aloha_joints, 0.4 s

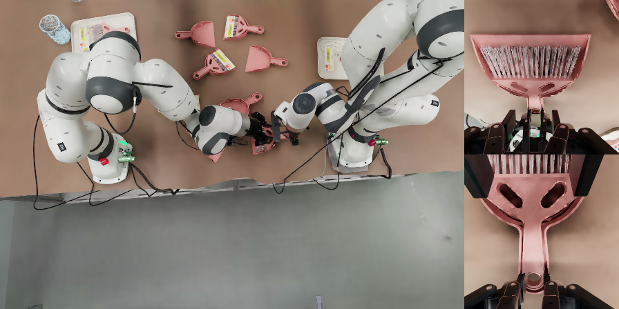R joints -20 10 94 -173 -43 163 26, 8 -266 18, 0 -9 -100, 100 3 0, 24. L joints -71 37 -26 -126 -31 208 -144, 9 -161 79, 2 -68 -74, 100 3 0, 49. Camera -315 8 1161, 22 -1 -98, -7 -100 -1
[-1.244, 0.652, -0.459, -2.198, -0.543, 3.630, -2.513, 0.56, -0.344, 0.178, 1.637, -3.013, -0.752, 2.838, 0.453, 0.27]

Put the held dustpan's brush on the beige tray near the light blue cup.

[-1.241, 0.663, -0.463, -2.188, -0.528, 3.636, -2.525, 0.56, -0.344, 0.178, 1.637, -3.013, -0.752, 2.838, 0.453, 0.00]
